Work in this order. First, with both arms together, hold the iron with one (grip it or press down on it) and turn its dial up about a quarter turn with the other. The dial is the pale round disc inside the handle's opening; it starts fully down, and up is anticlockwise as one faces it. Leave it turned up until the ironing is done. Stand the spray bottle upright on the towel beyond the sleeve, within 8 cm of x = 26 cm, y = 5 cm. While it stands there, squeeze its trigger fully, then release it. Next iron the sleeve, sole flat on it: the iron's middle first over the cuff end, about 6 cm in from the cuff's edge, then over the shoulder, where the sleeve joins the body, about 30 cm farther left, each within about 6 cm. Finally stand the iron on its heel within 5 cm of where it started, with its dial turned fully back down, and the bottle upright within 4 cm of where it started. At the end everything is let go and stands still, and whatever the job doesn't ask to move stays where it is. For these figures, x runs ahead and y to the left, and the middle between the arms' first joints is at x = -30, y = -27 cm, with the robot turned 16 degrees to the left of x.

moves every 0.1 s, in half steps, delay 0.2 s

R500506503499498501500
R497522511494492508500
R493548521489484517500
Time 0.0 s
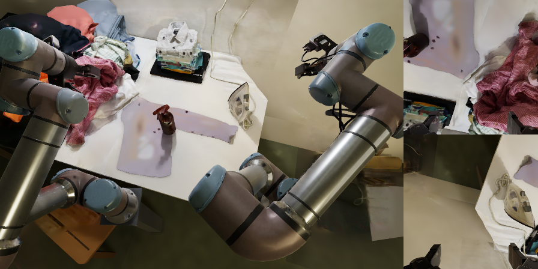C563 R596661389500588548400500501088 L396661391502588548400501502087

R486580537480472528500
R477610548473462541500
R466636556467452555500
R452656559466446568500
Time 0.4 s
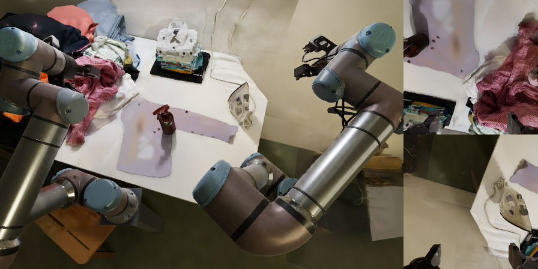C563 R596666391492589544400494496088 L396661391502588548400501502087

R440670559466442579500
R426676556468442590500
R418676553470444600500
R409672550472450606500
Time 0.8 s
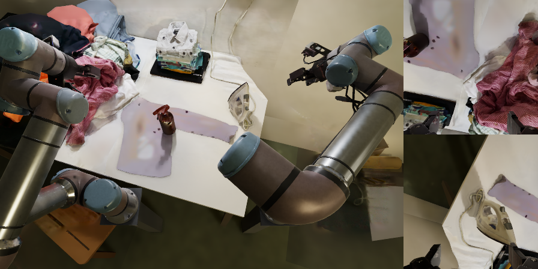C563 R591684398461588526408467477088 L396661391502588548400501502087

R406664547475458612500
R406656545478470612500
R409648542478480609500
R415640542481492603500
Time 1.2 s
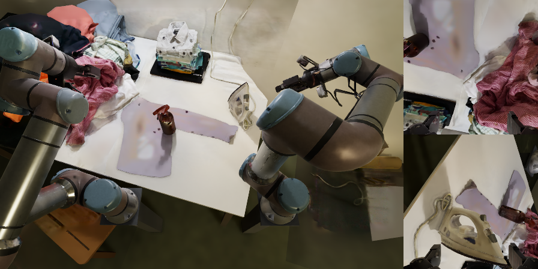C563 R581705405424565503438429466088 L396661391502588548400501502087

R422632538481500595500
R430624535480508585500
R439614532480512573500
R449600528481514561500
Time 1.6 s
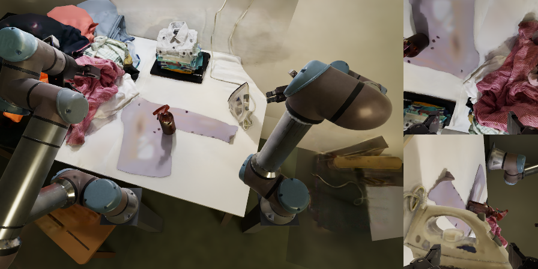C563 R570722409404526494476407471088 L396661391502588548400501502087

R459584521484512547500
R470562515487510532500
R482542510491506520500
R489524506494504511500
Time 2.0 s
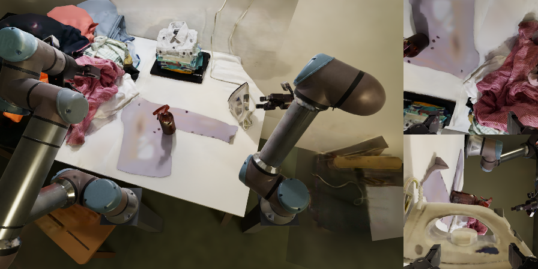C563 R564735413400499498501402478088 L396661391502588548400501502087

R494514503497502506500
R496506501
R499504501
hold
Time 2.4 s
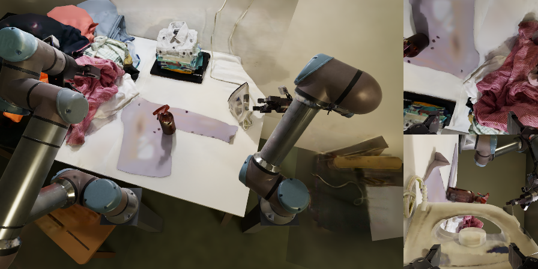C563 R562738414400493500507402481088 L396661391502588548400501502087

hold
hold
hold
hold
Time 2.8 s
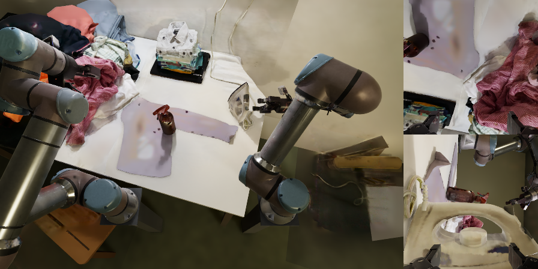C563 R562739414400493500507402481088 L396661391502588548400501502087

hold
L506498506
L527492521497500497500
L558482547492498494500
L600474576486498491500
L648468604479496487500
L697468629475496486500
L746476645470494484500
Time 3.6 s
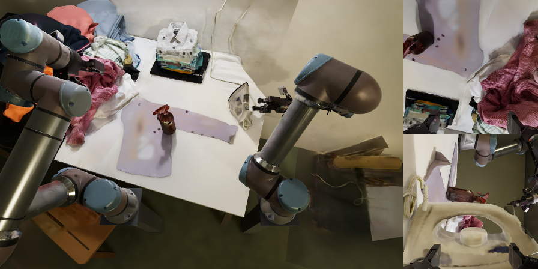C563 R562739414400493500507402481088 L401660396503589546400503501087

L706484615475494489500
L741498616473492490500
L778516611469490491500
L730518585475492494500
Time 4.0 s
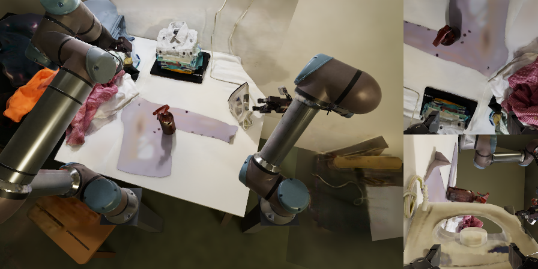C563 R562739414400493500507402481088 L426656412508593536400509499087

L777538581470492496500
L708534554479494498500
L757554550475492500500
L696546534482494501500
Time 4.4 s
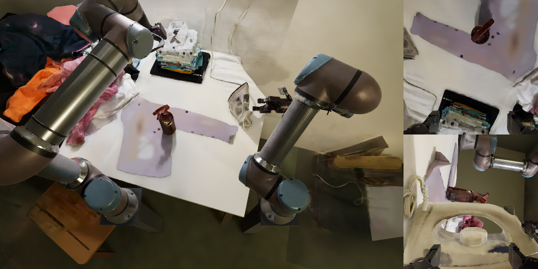C563 R562739414400493500507402481088 L455658423510596526401512494087

L749568524477492503500
L692556515483494503500
L740580502479490504500
L774604485479490507500
